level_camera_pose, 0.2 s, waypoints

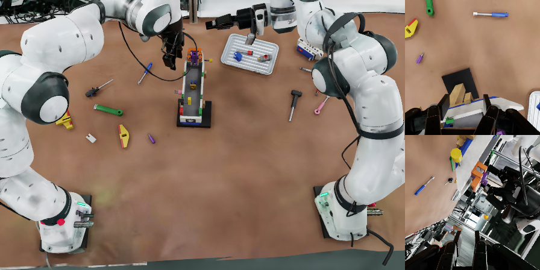R 28 915 913, -98 13 -13, -5 -85 -52, 26. L -98 955 766, 4 100 -4, 34 3 94, 59. Camera 1221, 0 90 43, 100 0 0
R507729478402513487495415448026 L476739441504600496534503594059

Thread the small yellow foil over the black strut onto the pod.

L467743434506600493545503589059
